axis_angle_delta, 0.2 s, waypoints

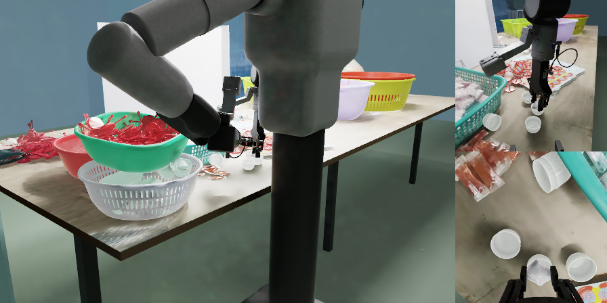R 245 -166 43, 4 6 -100, 78 -63 -1, 32. L 174 8 114, 43 -83 -34, -89 -46 0, 57. Camera -521 867 384, 63 -73 -26, -76 -65 0

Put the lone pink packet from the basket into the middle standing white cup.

right position: 0.2 -0.1 0.1; rotation: -0.70 -0.67 0.23 0.6; gripper: 4.2
left position: 0.0 0.0 0.0; rotation: 0.58 -0.49 -0.65 0.1; gripper: 5.8
